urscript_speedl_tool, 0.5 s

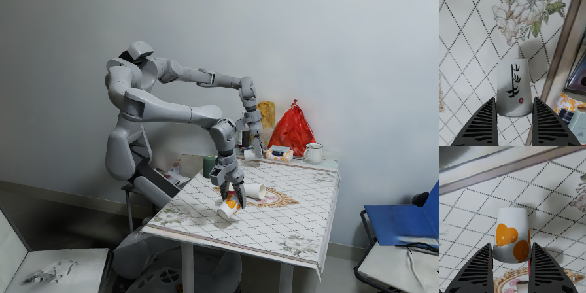R 59 776 1464, 15 97 19, -79 0 61, 82. L 220 781 2034, 23 97 -7, 20 2 98, 75. Camera 868, 0 34 94, 100 0 0

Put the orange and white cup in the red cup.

speedl(in_tool([-0.067, 0.017, -0.092, 0.03, -0.61, -0.18]), a=5) # right
rq_move(87) # right
speedl(in_tool([0.000, 0.000, 0.000, 0.00, 0.00, 0.00]), a=5) # left
rq_move(105) # left
